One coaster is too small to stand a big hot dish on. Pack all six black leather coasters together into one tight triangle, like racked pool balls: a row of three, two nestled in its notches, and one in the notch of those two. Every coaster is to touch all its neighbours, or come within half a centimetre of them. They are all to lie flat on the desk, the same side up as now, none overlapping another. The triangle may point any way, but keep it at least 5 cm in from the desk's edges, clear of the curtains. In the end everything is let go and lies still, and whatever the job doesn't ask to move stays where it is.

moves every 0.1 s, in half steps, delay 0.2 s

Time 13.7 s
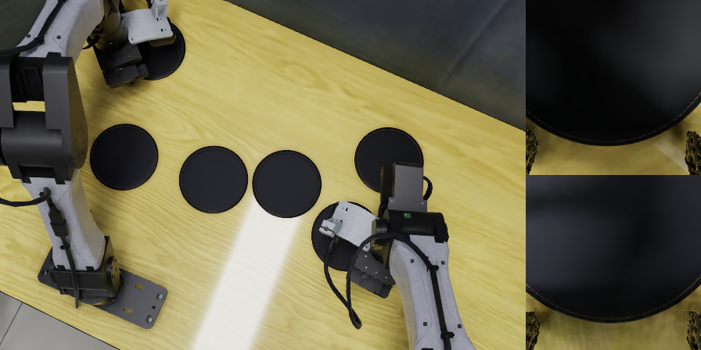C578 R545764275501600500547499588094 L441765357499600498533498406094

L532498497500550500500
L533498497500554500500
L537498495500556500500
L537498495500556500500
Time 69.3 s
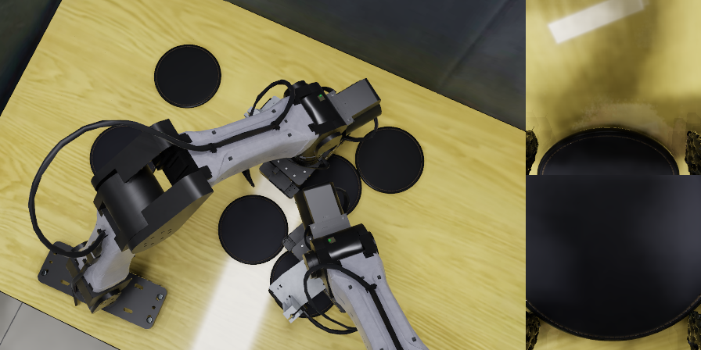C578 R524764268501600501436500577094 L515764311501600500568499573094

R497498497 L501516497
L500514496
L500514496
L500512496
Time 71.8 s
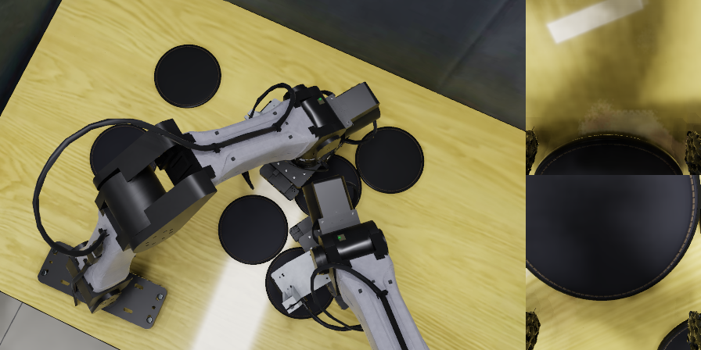C578 R526756274499600506448495585094 L515766311501600500568499573094

R508500503
R506498508
R507498510
R506498513
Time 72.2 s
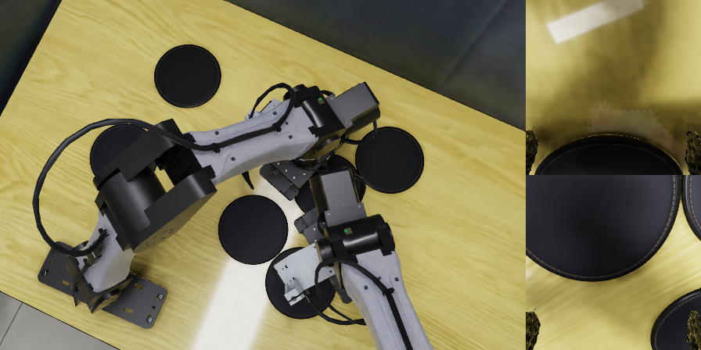C578 R527755273499600504449496586094 L515766311501600500568499573094

R505500511
R503502507
R503502503
R503500503
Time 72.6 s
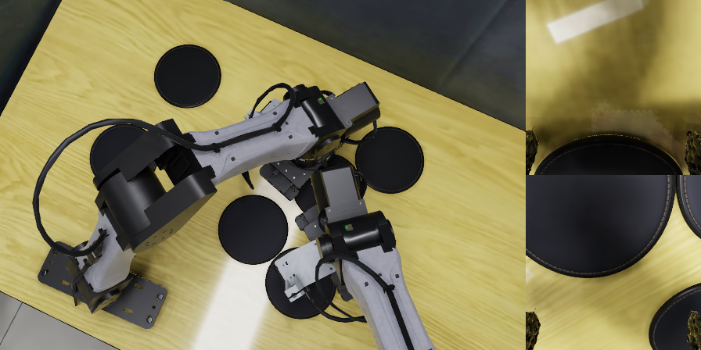C578 R527755274499600504450497586094 L515766311501600500568499573094

R503500503
R502500504
R502500504
hold
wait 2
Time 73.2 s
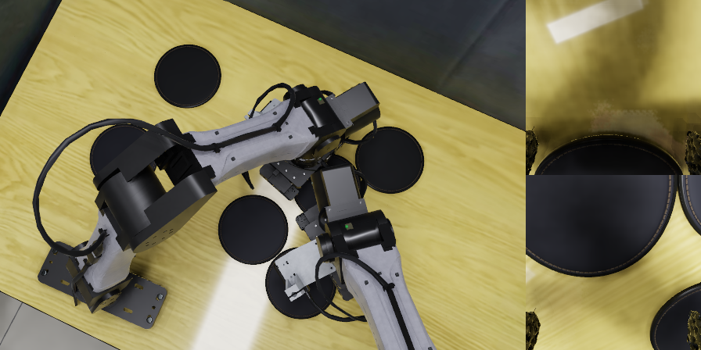C578 R528755274500600504450497587094 L515766311501600500568499573094

L495500509500504500500
L488500518501506502500
L485498522501510502500
L484498524500510500500
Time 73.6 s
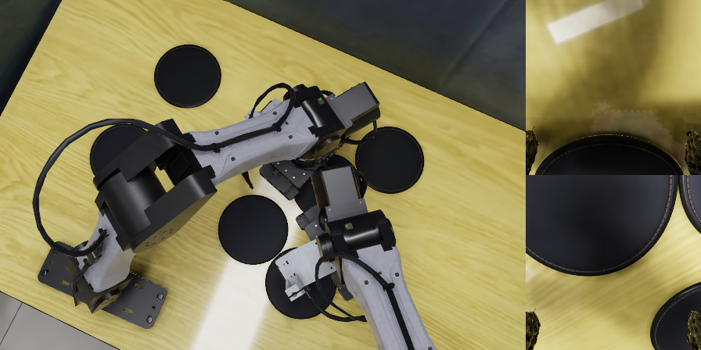C578 R528755274500600504450497587094 L515766311501600500570499572094

L491472524501506497500
L502446521504504494500
L486428528505510496500
L472410540507518497500
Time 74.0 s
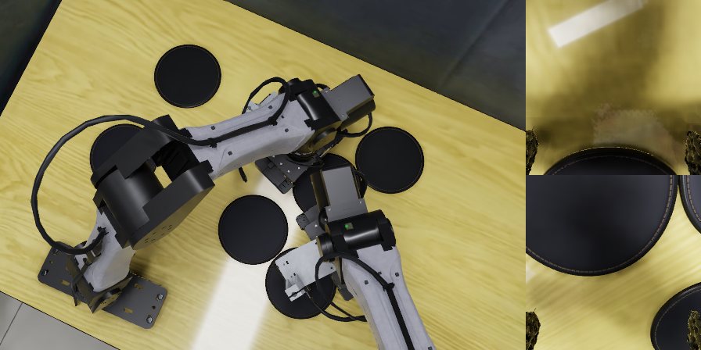C578 R528755274500600504450497587094 L513766313500600500573500569094

L447410549507524497500
L430416550508526499500
L421428545508530503500
L440448528506524504500
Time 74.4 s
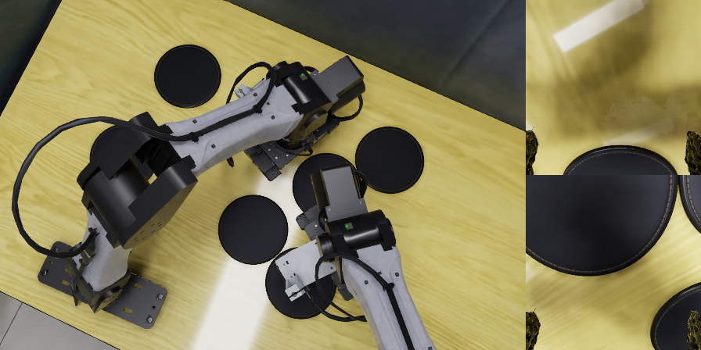C578 R528755274500600504450497587094 L507757318501600500578499562094

L434456524507524506500
L425456528508526508500
L413446535511526506500
L406440540513528505500
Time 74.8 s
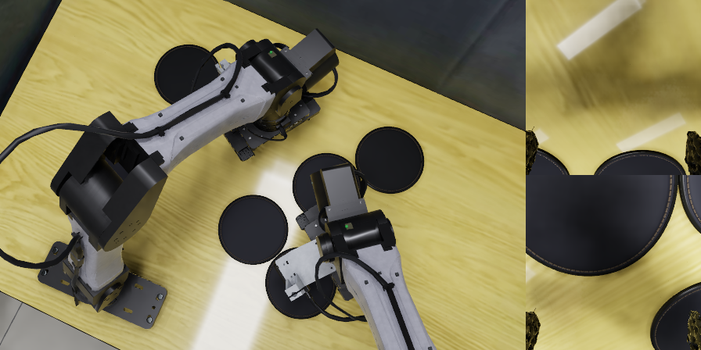C578 R528755274500600504450497587094 L499753322500600499585500552094

L404440535513530505500
L405444532513530505500
L403448526512530508500
L403448522512530508500
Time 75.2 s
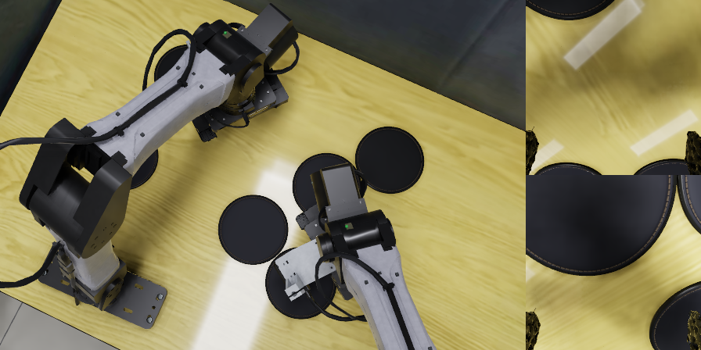C578 R528755274500600504450497587094 L486746328501600503591498542094

L403448518512530508500
L401450512514530507500
L401450508514530507500
L402450505512530508500
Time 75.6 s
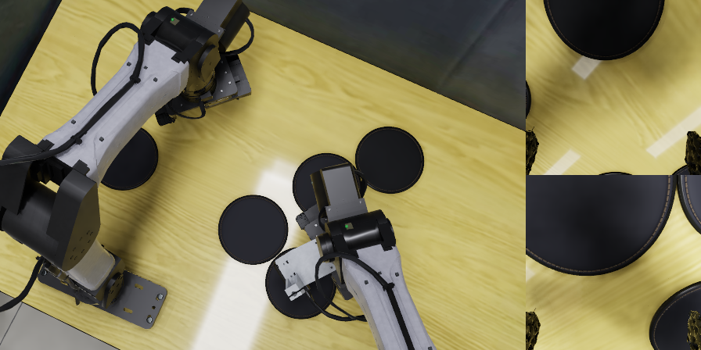C578 R528755274500600504450497587094 L472741331501600505595498531094

L404450500512528508500
L404454495512528508500
L404456489511528506500
L407454485511528506500
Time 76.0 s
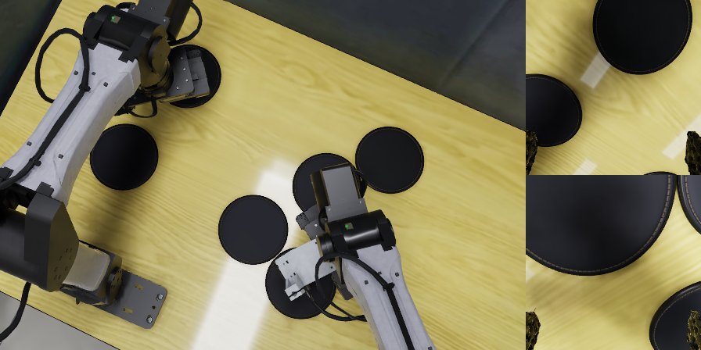C578 R528755274500600504450497587094 L458736331501600509598498520094

L417456483511526504500
L430462480511526504500
L444468481508522503500
L455472482507516501500
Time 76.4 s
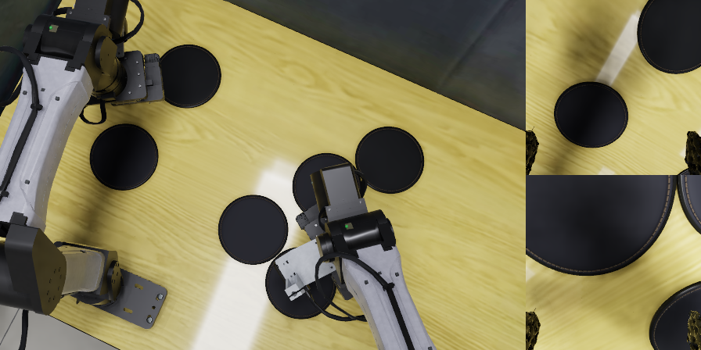C578 R528755274500600504450497587094 L444731330499599513600499510094

L466474486506512499500
L475476487506508499500
L482478488508506499500
L485478489507504497500
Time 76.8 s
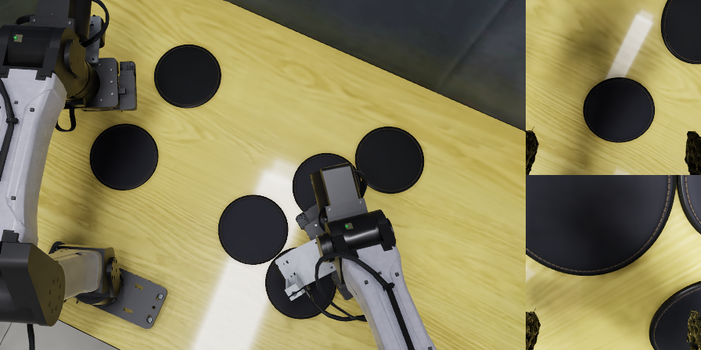C578 R528755274500600504450497587094 L437729327498599513600501504094

L483478490507502497500
L483478492507500497500
L483478492507500497500
L489478496510500498500
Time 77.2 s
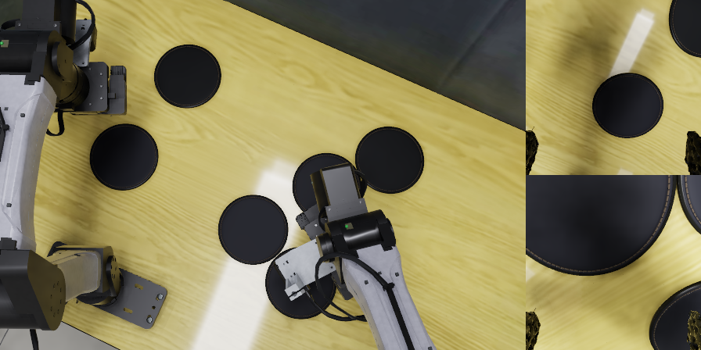C578 R528755274500600504450497587094 L434728326499599512600501502094

L495480498510500498500
L499482498510500498500
L500484500507498497500
L500484500507498497500
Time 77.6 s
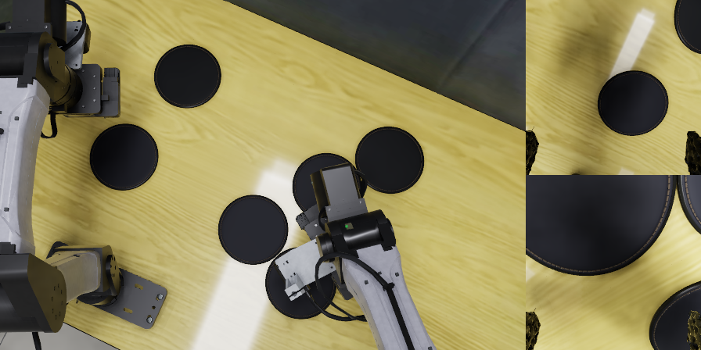C578 R528755274500600504450497587094 L433727325499599513600501502094

L500484500507498497500
L500484500507498497500
L498488501506500498500
L499494503
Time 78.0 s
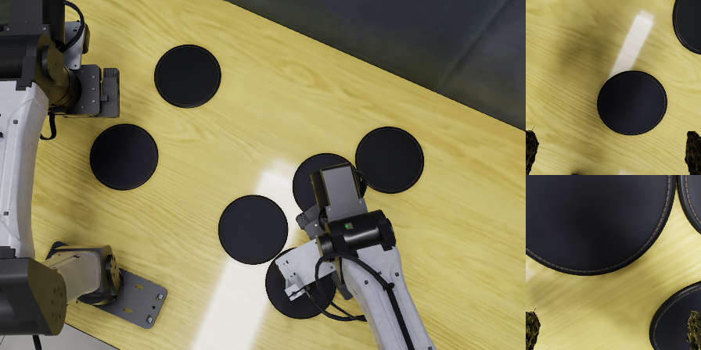C578 R528755274500600504450497587094 L433726325500599515600500502094

L500498504
L502498504
L502498504
hold
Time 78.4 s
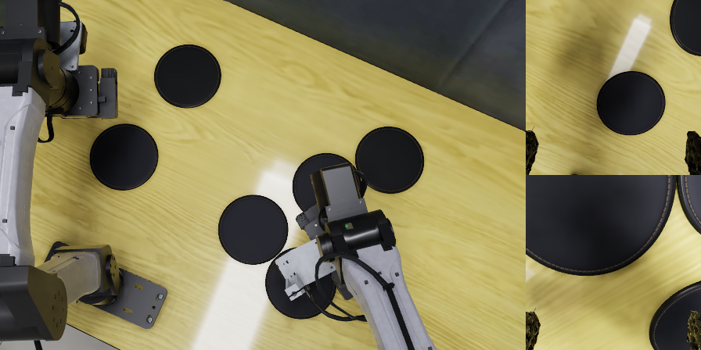C578 R528755274500600504450496587094 L433725325500599516600499502094

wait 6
R506494504498504501500 L515500515
R512486508498508501500 L531500528
R530480529496516502500 L556506535498494501500
R545476539494522501500 L570516537496486500500
R546482537489522500500 L564518532496480502500
R548488530489520500500 L564520527496474502500
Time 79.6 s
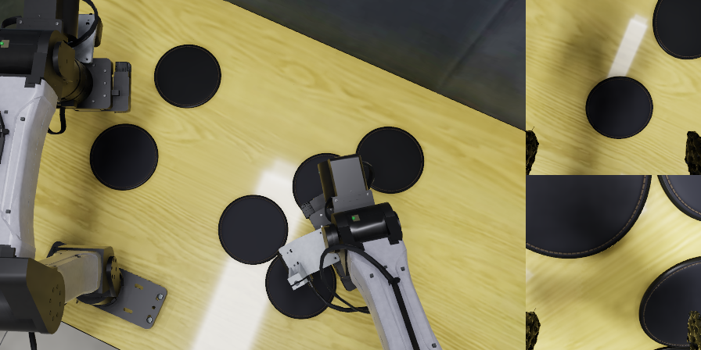C578 R532752283500600507459494591094 L443726329503599513600498499094

R551492524487520501500 L566520526497470503500
R557494526487522501500 L572522526500470504500
R543496514487516501500 L550518524501472506500
R544498512489514500500 L551518522502470506500
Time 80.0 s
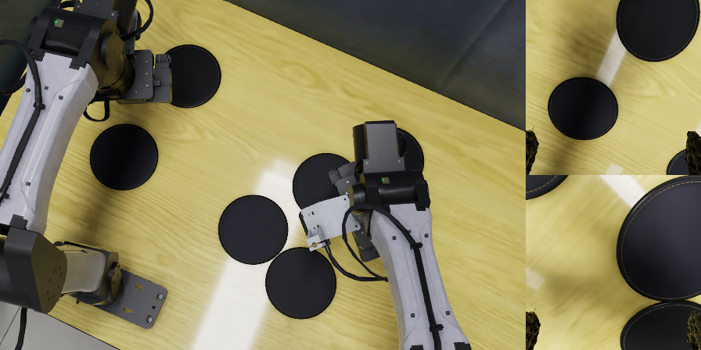C578 R540750290501600506470495595094 L455729330503600509600497505094

R550500509490516502500 L558520523503468507500
R562500519490520502500 L573524519503470507500
R549502512490516502500 L555524518502474506500
R547504508490514502500 L554524514504470505500
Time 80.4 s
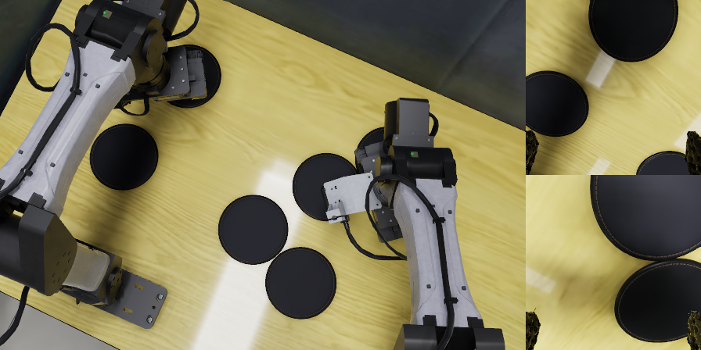C578 R549749296502600505481495598094 L466731330501600506599498513094

R552504504490516502500 L559524512504468505500
R567506508490520502500 L575528507504468505500
R554506503491516504500 L558526508504474505500
R545508498491512504500 L554528505504470505500
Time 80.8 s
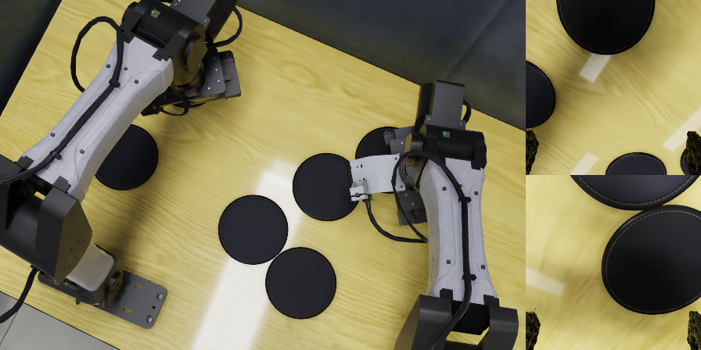C578 R558749301502600505491495599094 L477734329501600504598498522094

R539508494491510504500 L559530501504468505500
R547508497491514504500 L574534495503466503500
R536508493491510504500 L559532496504472505500
R526510489491508504500 L555534496503470503500
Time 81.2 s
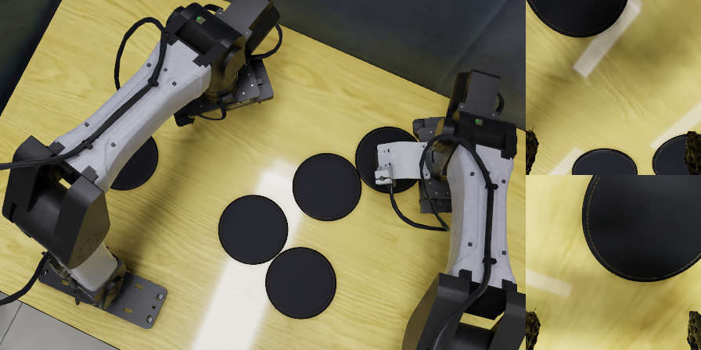C578 R568750305503600505500495600094 L489738326500600503595499532094

R518510486491504504500 L558536493503466503500
R519510488491506504500 L571542483501466502500
R516510487491504504500 L559538486501472502500
R513512484491504504500 L556540483503468501500
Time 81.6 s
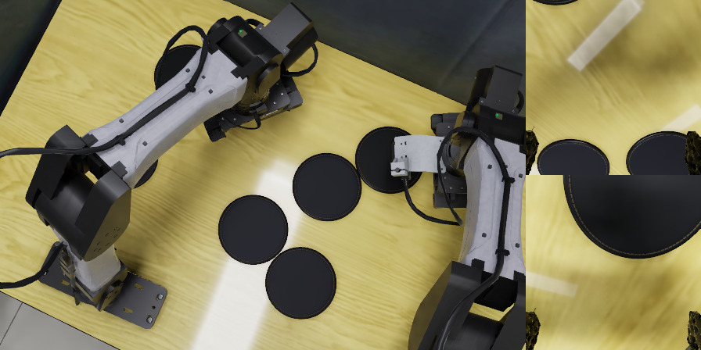C578 R572751306503600505504495600094 L498743322499600501591500542094

R508514483491502504500 L557544480502466499500
R509514485491502504500 L568552471499464498500
R507512486493502503500 L557546476499470498500
R505512487493502503500 L545550479499468498500
